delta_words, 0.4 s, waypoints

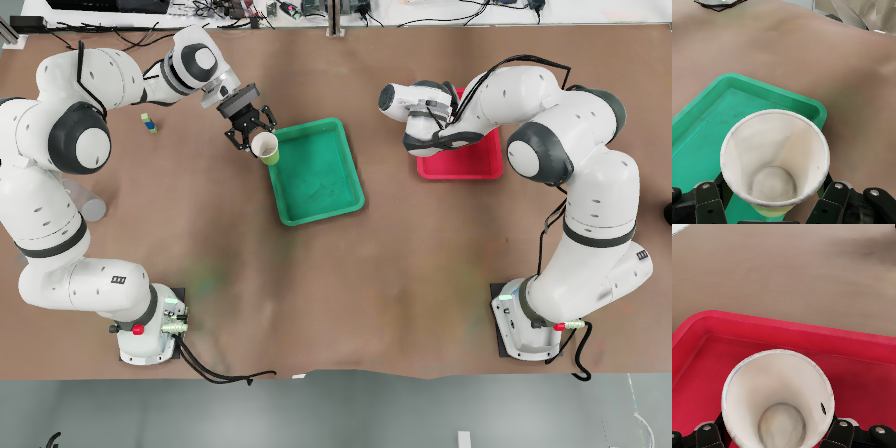R 366 1183 719, 72 68 15, 23 -3 -97, 69. L -218 1092 602, 48 67 -57, -76 -1 -65, 68. Camera 1245, -1 95 32, 100 2 0

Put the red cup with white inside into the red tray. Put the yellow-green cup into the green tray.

R left 2 down 11 away 8 tipaway 2 ccw 1 open 18 L right 118 down 49 near 2 cw 7 tipright 1 open 1
